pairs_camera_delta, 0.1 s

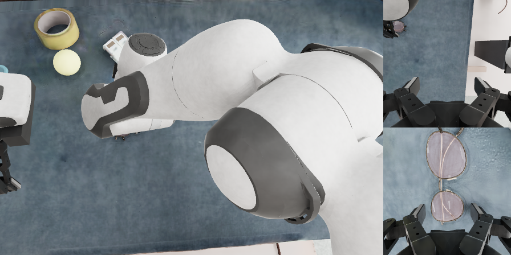R -180 -2 958, -30 47 83, 95 14 27, 70. L -286 53 608, 2 48 88, 11 87 -48, 85. Camera 865, 0 -48 -88

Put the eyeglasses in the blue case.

R: position x=-1 y=+0 z=+0 rotation rx=+0.2 ry=-0.1 rz=+0.0 grip=-4
